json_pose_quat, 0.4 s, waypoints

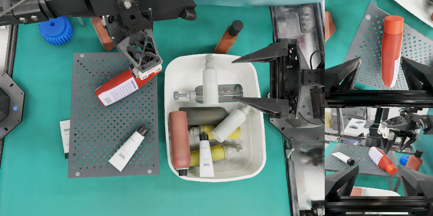R 7 -184 285, 2 100 -5, 99 -1 16, 65. L 76 34 221, -4 3 -100, -85 -52 2, 65. Camera -127 -8 691, 18 -5 -98, 0 -100 5
{"right": {"position": [0.007, -0.184, 0.285], "rotation": [0.440, -0.473, -0.548, -0.531], "gripper": 0.065}, "left": {"position": [0.076, 0.034, 0.221], "rotation": [0.000, -0.871, 0.491, 0.026], "gripper": 0.065}}

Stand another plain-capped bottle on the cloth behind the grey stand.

{"right": {"position": [0.006, -0.184, 0.285], "rotation": [0.441, -0.473, -0.548, -0.530]}, "left": {"position": [0.054, 0.028, 0.229], "rotation": [0.039, -0.869, 0.488, 0.078]}}
